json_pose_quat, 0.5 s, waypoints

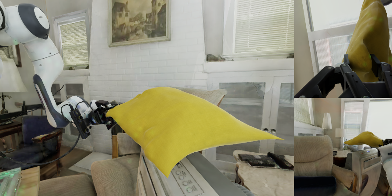R 418 150 386, 29 -91 31, 31 -21 -93, 40. Camera 204 -437 532, 52 84 -14, 85 -53 -1
{"arm": {"position": [0.418, 0.150, 0.386], "rotation": [0.217, -0.021, 0.589, -0.778], "gripper": 0.040}}

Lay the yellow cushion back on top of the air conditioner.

{"arm": {"position": [0.450, 0.046, 0.334], "rotation": [0.066, 0.059, 0.582, -0.808], "gripper": 0.000}}
